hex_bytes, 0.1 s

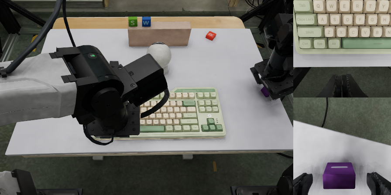R 383 523 369, 25 97 7, 27 0 -96, 58. L -60 449 202, 0 98 20, 100 0 1, 0. Camera 550, 1 84 54, 100 -1 0

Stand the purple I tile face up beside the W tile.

7F58007DF7FD7857EB266800800800800800800FFF
